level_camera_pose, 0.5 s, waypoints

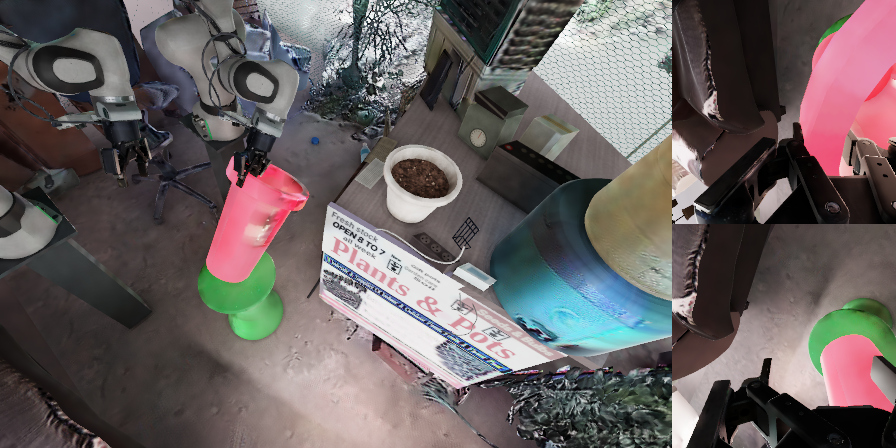R -475 683 557, 4 87 -49, 7 49 87, 87. L -200 724 611, -35 74 -57, 47 66 58, 35. Camera 1540, 8 83 55, 100 -10 0
R381671389504587451507549587087 L450681403465574443547566558035

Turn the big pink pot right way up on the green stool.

R388667396538576447485562577088 L444680390476584452553553566000
